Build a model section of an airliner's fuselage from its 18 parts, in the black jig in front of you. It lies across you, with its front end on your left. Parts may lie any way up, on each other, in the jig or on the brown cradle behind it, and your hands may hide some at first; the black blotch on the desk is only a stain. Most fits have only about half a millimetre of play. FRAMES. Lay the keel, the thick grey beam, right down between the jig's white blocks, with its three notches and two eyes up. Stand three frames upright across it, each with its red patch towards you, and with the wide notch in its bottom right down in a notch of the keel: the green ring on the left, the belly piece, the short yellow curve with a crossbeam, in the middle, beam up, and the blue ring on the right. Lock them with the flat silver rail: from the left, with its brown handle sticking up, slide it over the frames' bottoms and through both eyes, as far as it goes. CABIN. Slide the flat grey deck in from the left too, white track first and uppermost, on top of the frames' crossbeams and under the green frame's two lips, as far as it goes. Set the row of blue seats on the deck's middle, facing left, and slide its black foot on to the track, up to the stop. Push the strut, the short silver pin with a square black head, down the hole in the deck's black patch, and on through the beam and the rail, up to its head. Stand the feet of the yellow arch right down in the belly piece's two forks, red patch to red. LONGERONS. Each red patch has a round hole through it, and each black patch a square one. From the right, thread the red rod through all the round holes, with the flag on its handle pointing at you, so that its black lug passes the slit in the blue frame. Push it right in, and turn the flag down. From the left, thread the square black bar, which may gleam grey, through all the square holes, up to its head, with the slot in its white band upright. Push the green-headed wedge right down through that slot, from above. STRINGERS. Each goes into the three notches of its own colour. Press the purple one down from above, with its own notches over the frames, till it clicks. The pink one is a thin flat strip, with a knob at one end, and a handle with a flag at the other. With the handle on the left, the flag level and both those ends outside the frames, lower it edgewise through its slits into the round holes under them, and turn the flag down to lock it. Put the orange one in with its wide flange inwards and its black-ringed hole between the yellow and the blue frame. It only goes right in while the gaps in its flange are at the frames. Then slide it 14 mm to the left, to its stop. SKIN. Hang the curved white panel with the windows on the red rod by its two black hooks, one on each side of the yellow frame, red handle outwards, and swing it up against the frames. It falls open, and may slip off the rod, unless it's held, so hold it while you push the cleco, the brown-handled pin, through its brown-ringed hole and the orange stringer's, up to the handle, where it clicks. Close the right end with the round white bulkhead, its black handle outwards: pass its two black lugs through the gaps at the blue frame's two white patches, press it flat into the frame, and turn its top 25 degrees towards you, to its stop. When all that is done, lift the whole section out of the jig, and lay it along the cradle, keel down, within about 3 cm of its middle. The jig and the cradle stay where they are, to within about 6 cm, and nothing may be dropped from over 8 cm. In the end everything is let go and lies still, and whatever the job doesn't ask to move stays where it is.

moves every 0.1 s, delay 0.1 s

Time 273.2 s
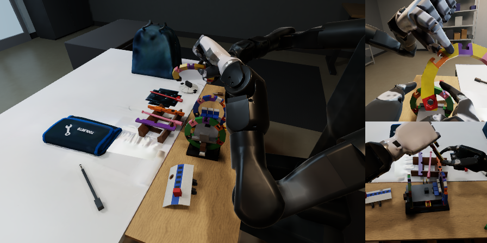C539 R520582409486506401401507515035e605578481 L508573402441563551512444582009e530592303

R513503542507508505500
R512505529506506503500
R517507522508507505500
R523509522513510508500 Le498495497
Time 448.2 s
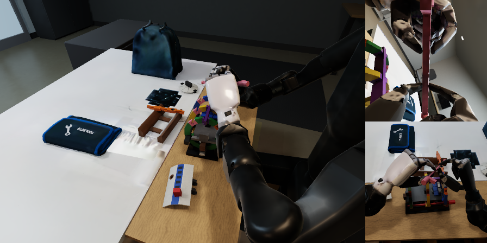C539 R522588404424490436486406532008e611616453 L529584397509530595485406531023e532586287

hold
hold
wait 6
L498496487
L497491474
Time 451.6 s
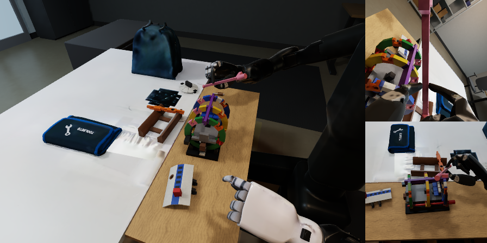C539 R524594411452534419436423506008e613596475 L520603315444544571434425494025e588581236

R500498510505494490496 L502515470499490493500
R501500509505493488496 L500511474499491495500
R500499509505494491496 L499508479499493496500e526507499
R499498510506494490496 L500505488499496498500e526512501
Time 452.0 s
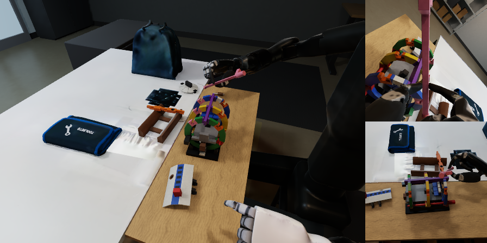C539 R524594414464545418425434496008e612587480 L520607306441549564429430487025e596581235

R499501511506492486496 L501504493500497499500
R499500513507491485496e490480504 L502504497
R498498512507492488496e490485501 L501502499e514511503
R496496509504495492496 Le517513504
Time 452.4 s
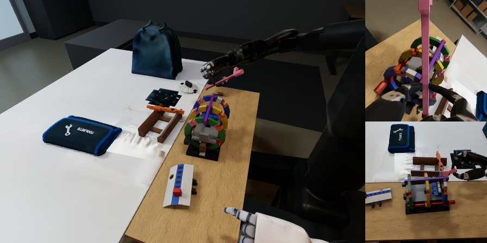C539 R526597417486557419414452481008e609580482 L520608305440550563429431487025e601584235

R496496507503496492496 L500502498
R498498507504495491496 L500502499
R498499506504495492496e491495497
R497498506503496493496e491499496 Le513511504
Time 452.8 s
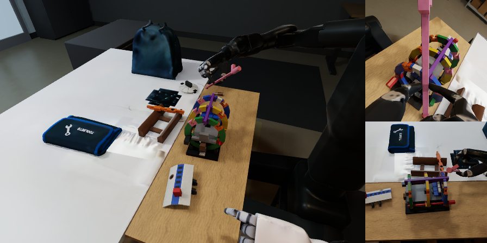C539 R526597421499563422411465472008e605577481 L521608304439549563429431485025e604586236

R497498506502497493496 Le514512505
R498498501501498496496
R497497500
R499498499
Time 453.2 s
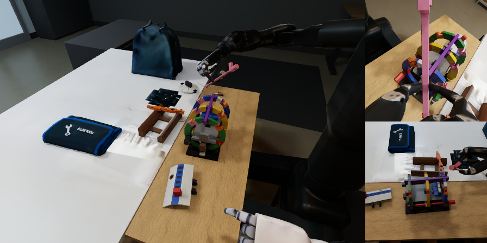C539 R525597422505564424410470469008e603576481 L521608304439549563429431485025e606588237

hold
hold
hold
hold
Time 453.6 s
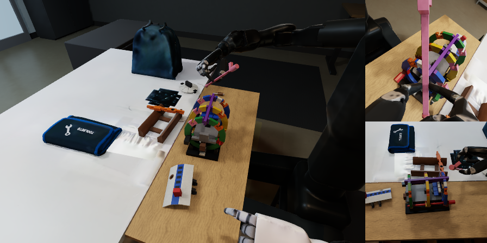C539 R525596422505564423410470469008e603576481 L520608304439549563429431485025e607589237

hold
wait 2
L502497507500505502506
L504494514500509503506
L505492521499513504505
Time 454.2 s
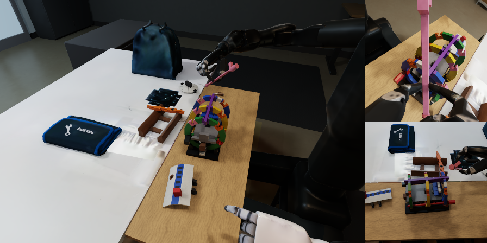C539 R525596422505564423410470469008e603575481 L522607306442548566430430489028e606589237

L505490526499516506500
L505488528498518508500e485501501
L505487529497518508500e483502502
L505486529497517509500
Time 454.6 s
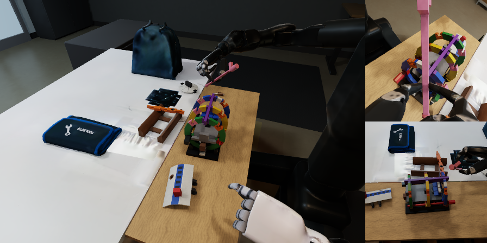C539 R525596422505564423410470469008e603575481 L525604318456545577435424507029e601588237

L505485530496517510500
L505486530495517511500
L504485530495516512500
L504485530494515513500
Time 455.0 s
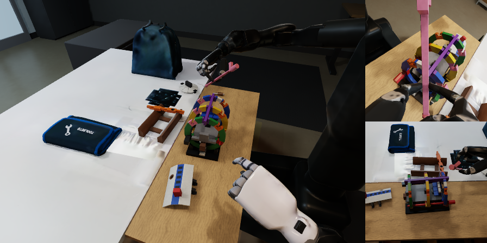C539 R525596422505564423410470469008e603575481 L528599328466545583448418523029e594588238

L505485531494515513500
L505484531494514514500
L505483531493514515500
L505482531493513515500
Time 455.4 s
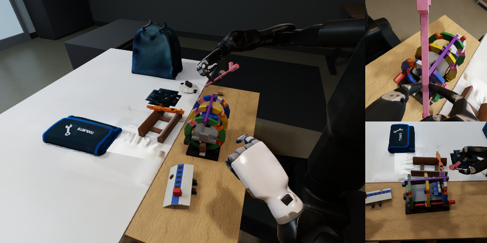C539 R525596422505564423410470469008e603575481 L530596340475549584468414540029e584589241

L506481531493512516500
L508481532493511517500e465494512
L508481532493511517500e464493514
L508481532493510518500
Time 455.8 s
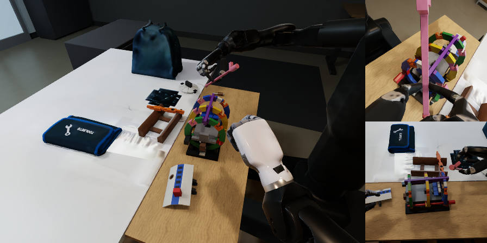C539 R525596422505564423410470469008e603575481 L533592351477554581492416554029e572589245

L507480531493509519500
L509479532494508519500
L510480532495507519500
L511479532495507519500
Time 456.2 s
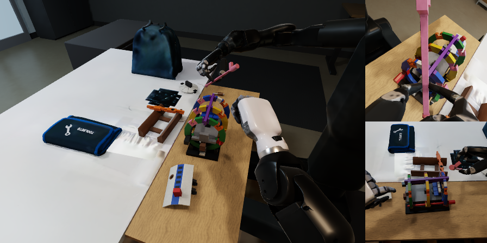C539 R525596422505564423410470469008e603575481 L535587364470558575520427565029e559588253

L511480532495506519500e464493527
L511479532496505520500e464492529
L512480532496504520500
L512480532497504520500
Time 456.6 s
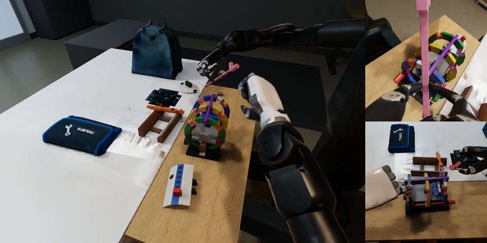C539 R525596422505564423410470469008e603575481 L538583375458557571540442571029e547588263

L513480532497503520500
L514481532498502521500
L516481532498503521500
L517483532499502520500e472489547
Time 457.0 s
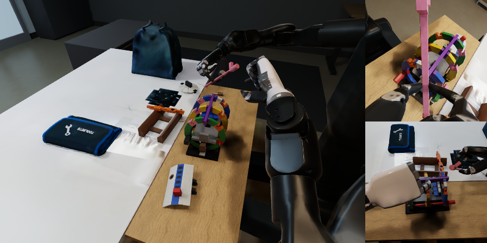C539 R525596422505564423410470469008e603575481 L540578384444549567552457574029e538587276

L516482532500501520500e473486549
L515485533500502519500
L511487533500502518500
L509493522500502510500
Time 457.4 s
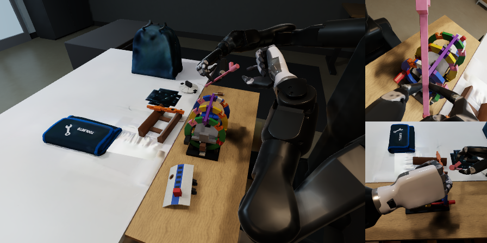C539 R525596422505564423410470469008e603575481 L543573397431531565561476576029e529584293

L501498516500502504500e492487515
L493502513e494486505
L488504512
L489503509
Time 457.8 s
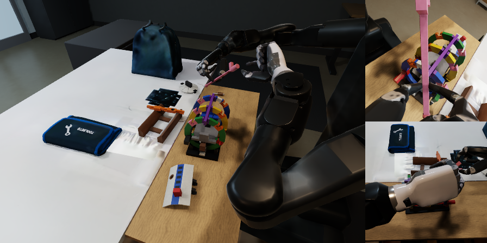C539 R525596422505564423410470469008e603575481 L542573403431529566563478575029e527582299

L492502507
L496501504
L498501504e497491501
L498501505e496490502
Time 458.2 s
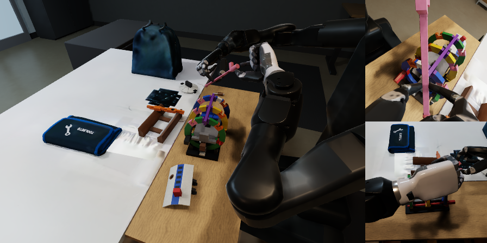C539 R525596422505564423410470469008e603575481 L539574405431529566562478575029e526581300

L496501506
L494500505
L496500504
L498500502
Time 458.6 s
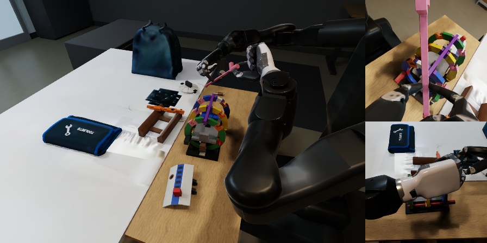C539 R525596422505564423410470469008e603575481 L537575406430529566562478575029e526579300

hold
hold
hold
L501499500501500500469
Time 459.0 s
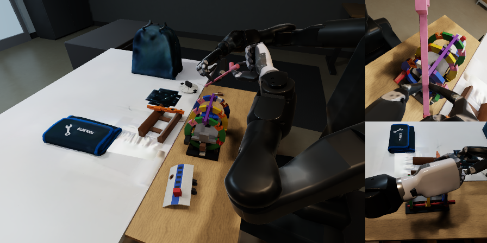C539 R525596422505564423410470469008e603575481 L537575407431529566562478575029e526579300

L500499500500500500469
L501500500500500500490
L500499500500500500490
L500500500500500500490
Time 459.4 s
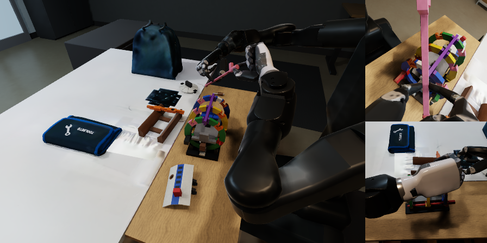C539 R525596422505564423410470469008e603575481 L537575407430529566562478575014e526579300

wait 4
R500500500500500500526
R500500500500500500526
R500500500500500500517
R500500500500500500505
hold
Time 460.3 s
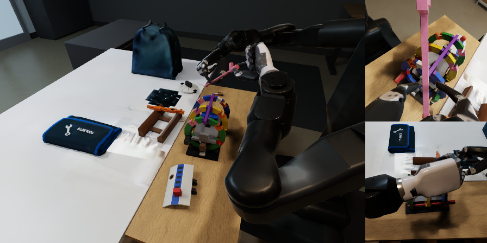C539 R525596422505564423410470469025e603575481 L537575407430529566562478575014e526579300

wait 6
R499492511
R498483521
R503481528500504503500
R510482531501509506500
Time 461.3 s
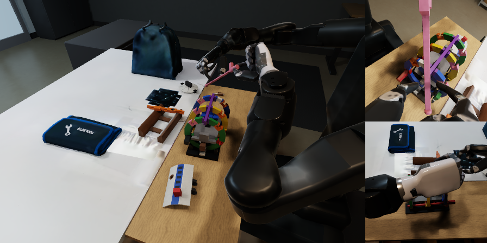C539 R525593427505564423409470470026e606574482 L537575407430529566562478575014e526579300

R521494528501514508500e548510518
R529506525500517508500e559519516
R535514521498518508500
R537518521499518507500
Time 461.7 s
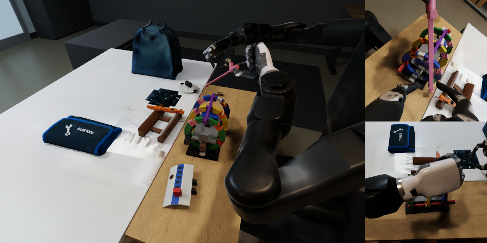C539 R532589436479562425410457489026e622576488 L537575407430529566562478575014e526579300

R538516521500518507500 L500504498499502496491e499493495
R537516521500518507500 L500508497497504492491e499491491
R537516520500517506500 L497511494495504489491
R536517519499517506500 L495512492495504487491
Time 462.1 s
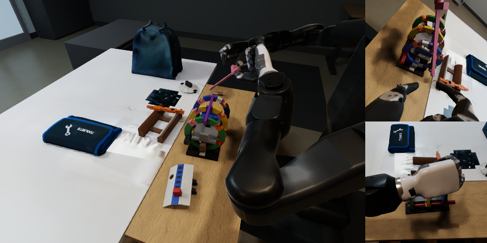C539 R543592443453557433417445511026e643578490 L539578406438539568564474572014e526577298

R536516518499518506500 L495512491496505485491
R536517518499518506500 L494512491496505483491
R535517516499516506500e544511487 L493513490497504483491
R533517516499516505500e541513485 L493511489498503483491
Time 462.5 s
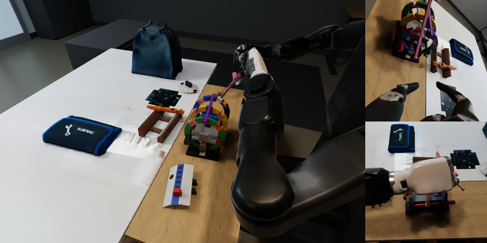C539 R553594450433551446429435527026e657580488 L539582404453553571563464568014e526576293

R528514513498514504500 L494511489498502482491
R525513509497511504500 L493510489499502482491
R515509505498506502500 L493508490500502481491
R507507501499503499500 L492508489501501481491e503496487
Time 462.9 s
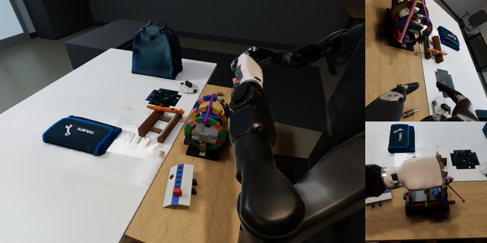C539 R562598455421545458439431539026e668583484 L538585400473563572555449566014e528577288

R502501499 L491507490502500481491e503496488
R501499499 L489508489501499482491
L488505490502498482491
L489506489503497481491
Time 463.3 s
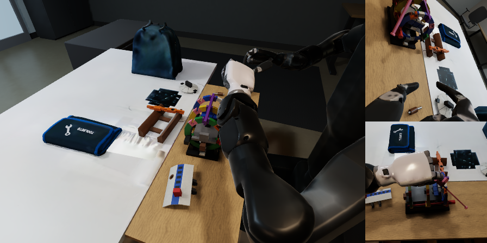C539 R563599455421546459439431540026e669583483 L535587397493566575538432563014e530577284

L488505489504496481491
L488505489504496481491e505502490
L486505489504495482491e505501490
L485505489504494483491
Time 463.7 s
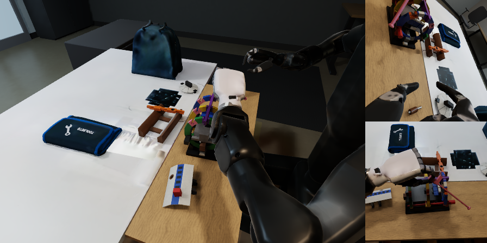C539 R563599455421546459440431540026e670583483 L532588393507561579515421560014e532580281

L483503489505493483491
L483505489505492482491
L481505488506491483491
L481506487506491484491
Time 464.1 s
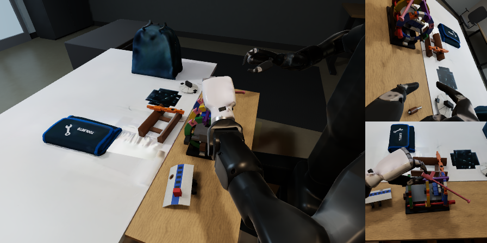C539 R563599455421546459440431540026e670584483 L526588390513553584493416554014e534583278

L479507486506489484491e509507490
L479507486506488484491e509507490
L479508485505488485491
L480508485505488486491
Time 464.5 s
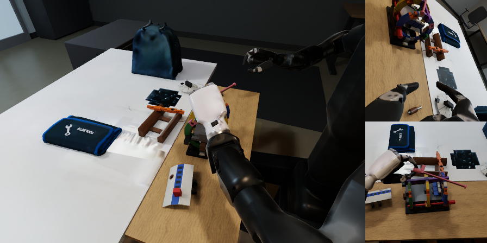C539 R563599455421546459440431540026e670584483 L516590385510542590464417542014e538587274

L479508484506487487491
L479507483506487487491
L480509483506486487491
L481509483505486488491
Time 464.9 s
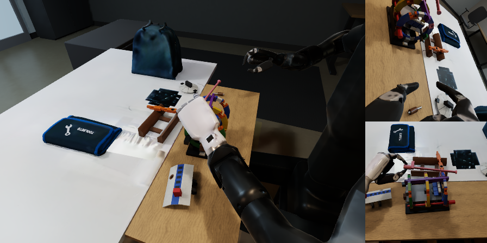C539 R563599455421546459440431540026e670584483 L507593378499534594443423527014e542591271

L490507489503492492491
L494509492502495495491
L494511493503495496491
L493513493503495496491
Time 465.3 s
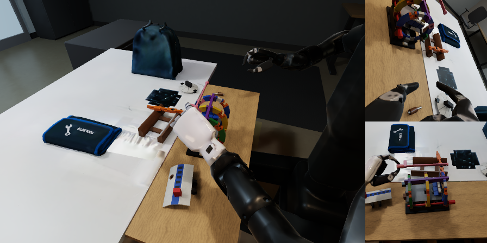C539 R563599455421546459440431540026e670584483 L503596374492531595434427518014e545594270

L495512496501496496491
L498510498501498498491
L500507500
L500508500
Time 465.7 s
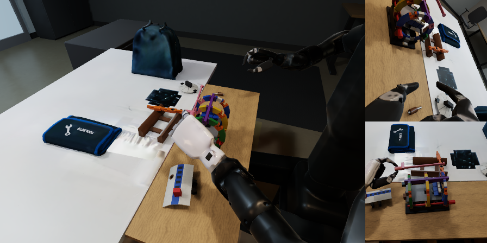C539 R563599455421546459440431540026e670584483 L501600373489530595431429515014e547596270

L500508500
L500508500
L501508501
L501505501
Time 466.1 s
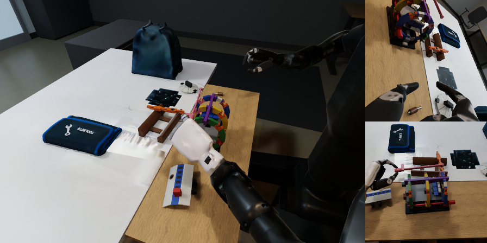C539 R563599455421546459440431540026e670584483 L501602373489530595431429514014e547597271

L501502501
L501500500
hold
hold
hold
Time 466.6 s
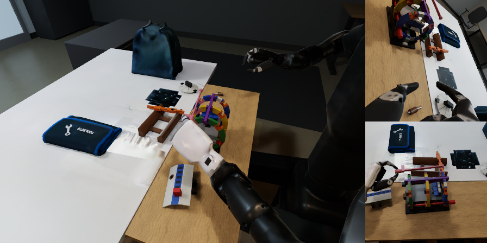C539 R563599455421546459440431540026e670584483 L501603373489530595431429514014e547598271

hold
L500502500
L500503500
L500505500
L500504500500501499491
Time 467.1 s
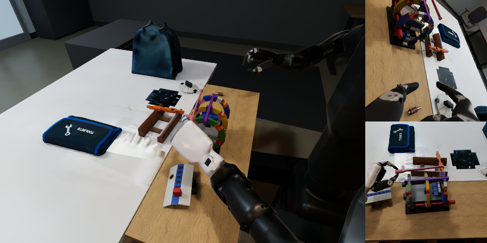C539 R563599455421546459440431540026e670584483 L501604373489529595431429514014e548598271

L500504500
L499504500
L500505500
L500505500
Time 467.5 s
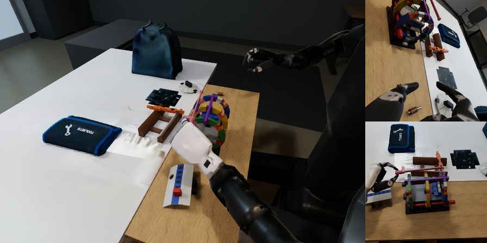C539 R563599455421546459440431540026e670584483 L501605373490529595431429514014e548599272

L500505500
L500505500500500499491
L500502501
L501500503
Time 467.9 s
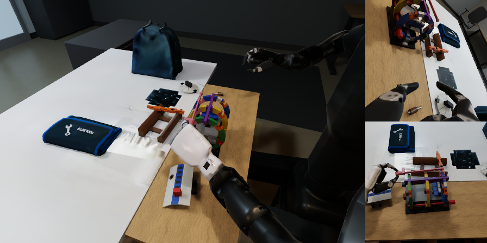C539 R563599455421546459440431540026e670584483 L501607373490529595431430515014e548600272

L501499504
L501499505
L501499505
L502499504
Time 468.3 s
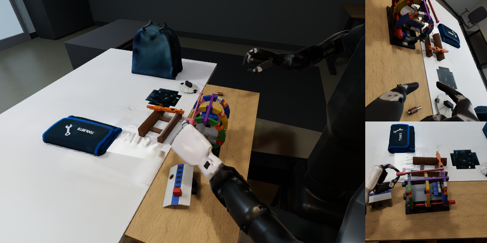C539 R563599455421546459440431540026e670584483 L501607373490529595430430514014e548600273

L502499504
L502499505
L501498503499501500491
L501498502498501501491
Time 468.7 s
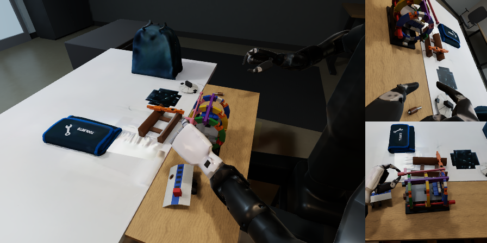C539 R563599455421546459440431540026e670584483 L502608375490529595430430514014e548601273

L500498500
L500499500498500501491
L500499500497500501491
L500498500497501501491
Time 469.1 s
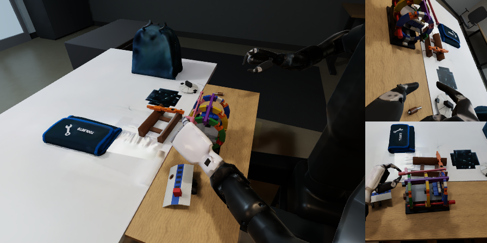C539 R563599455421546459440431540026e670584483 L502607375490531594431430516014e547600273

L501498500
L500498499498500501491
L501502500
L501504500
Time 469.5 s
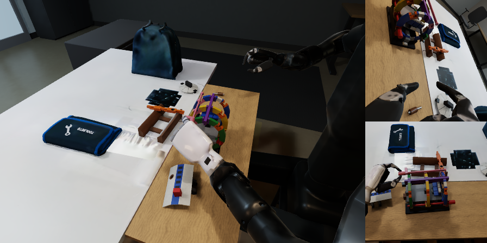C539 R563599455421546459440431540026e670584483 L502607375490533594431429517014e547599273

L500505500
L500505499
L500506499
L500505500
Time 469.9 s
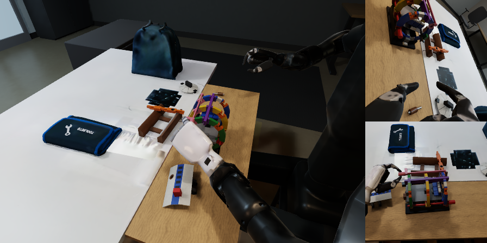C539 R563599455421546459440431540026e670584483 L502608375490533594432429518014e547599273

L499505500
L500505500
L500505500
L500505499
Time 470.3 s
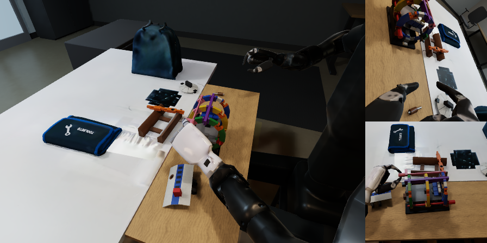C539 R563599455421546459440431540026e670584483 L502609375490534594432429518014e547600273

L500505500
L500505500
L501505500
L501505500
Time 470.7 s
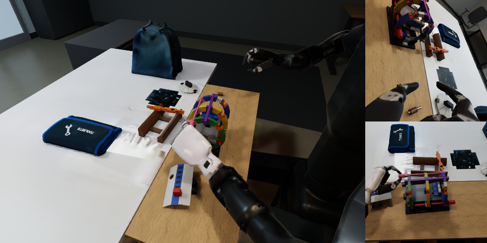C539 R563599455421546459440431540026e670584483 L502611375490534594432429518014e547600274

L500505500
L500505500
L500505500
L500505500
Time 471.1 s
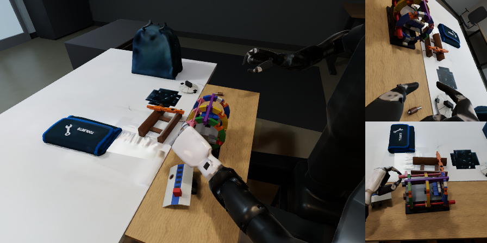C539 R563599455421546459440431540026e670584483 L502612375490534594432429518014e548601274

L500504500
L501503499
L501503499
L501503500
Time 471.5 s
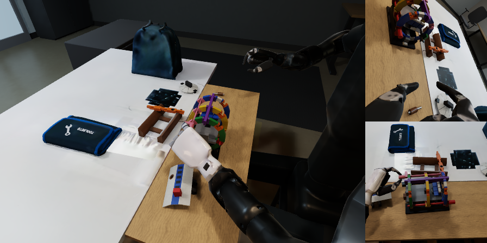C539 R563599455421546459440431540026e670584483 L502612375490533594432429518014e548601274

L501503500
L501502500
L501502500
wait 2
L499499500498500493491
L499497500496500487491
L499496499495500486491
L499496498495500486491
